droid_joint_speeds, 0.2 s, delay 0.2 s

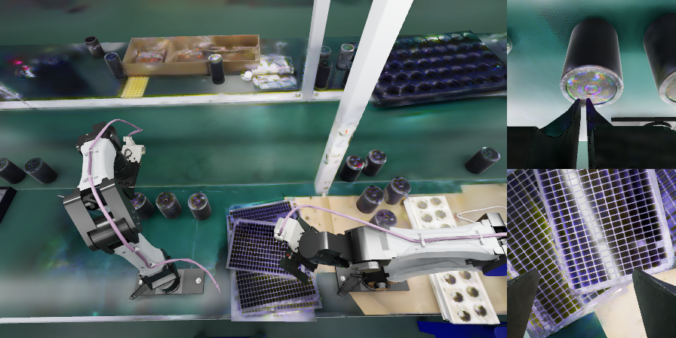R joints 87 54 41 -35 15 16, 45 -60 130, 29 62 -73, 91 -41 1, 87. L joints 24 95 79 -70 -1 29, 248 445 121, 6 4 -100, -8 -100 -5, 5. Camera -154 38 892, 54 1 -84, -1 -100 -2

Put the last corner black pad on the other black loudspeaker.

[0.00, 0.00, 0.01, -0.02, 0.02, 0.00, 0.00, 0.00, 0.02, 0.02, 0.00, 0.00, 0.00, 1.00]
